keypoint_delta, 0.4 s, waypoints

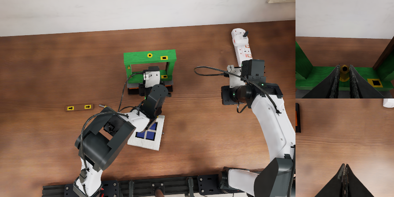R 303 766 308, -3 94 35, 100 0 8, 0. L 7 795 418, -7 27 96, 100 0 7, 16. Camera 909, 0 93 36, 100 1 0

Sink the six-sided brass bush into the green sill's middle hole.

R500501499500500502500500502 L500501503490502498504502499
